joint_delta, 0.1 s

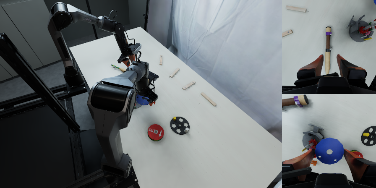R joints 43 100 -66 -3 55 26, 260 -75 102, 12 3 -99, 31 -95 1, 86. L joints -1 98 -61 -23 49 67, 330 181 110, 16 -29 -94, -89 -46 0, 38. Camera 14 -423 688, 33 51 -79, 84 -54 1

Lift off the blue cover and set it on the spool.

R458470545507483435459 L449483485534517412496
